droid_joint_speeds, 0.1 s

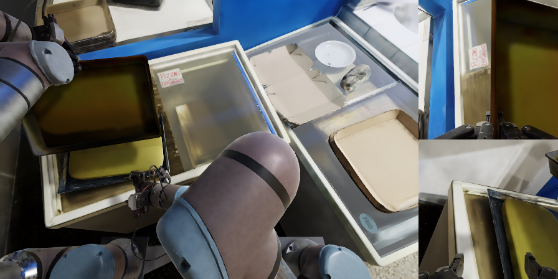R joints 138 -48 127 -226 -68 133, 236 313 47, 23 83 -51, 88 5 47, 78. L joints 93 -94 106 -131 -103 -96, 558 415 331, 48 -18 -86, -88 -16 -45, 7. Camera 65 9 753, 48 0 -88, 0 -100 0

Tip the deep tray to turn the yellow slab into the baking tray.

[-0.02, 0.02, 0.02, -0.08, 0.04, 0.02, 0.00, 0.02, 0.07, -0.18, 0.31, -0.03, -0.02, 1.00]
